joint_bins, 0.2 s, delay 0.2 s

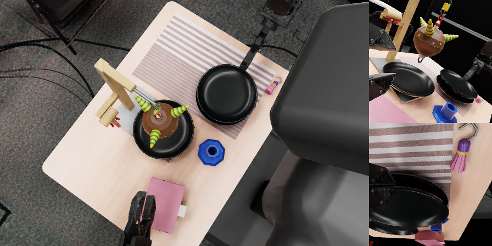R joints 120 -134 -29 -57 53 -8 -60, 221 -299 68, -1 79 -61, 0 61 79, 4. L joints -49 59 -126 -66 -34 -37 63, 238 240 162, 40 -88 -24, -54 -1 -84, 39. Camera 162 154 1058, 12 -17 -98, -83 -56 0

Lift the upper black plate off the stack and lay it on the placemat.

127 128 128 127 128 128 128 0 128 128 128 128 128 128 128 95
